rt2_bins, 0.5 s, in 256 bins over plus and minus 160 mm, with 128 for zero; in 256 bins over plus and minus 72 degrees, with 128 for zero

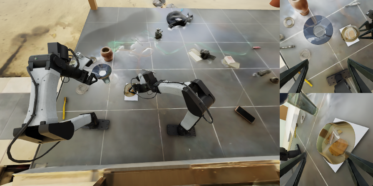R 268 50 72, 8 75 -65, 50 -60 -63, 96. L 234 317 261, 42 -18 -89, -38 -92 1, 98. Camera -95 1 750, 45 1 -89, 7 -100 3

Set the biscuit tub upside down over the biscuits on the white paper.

0 128 112 130 129 128 128 4 128 128 128 128 128 128 1
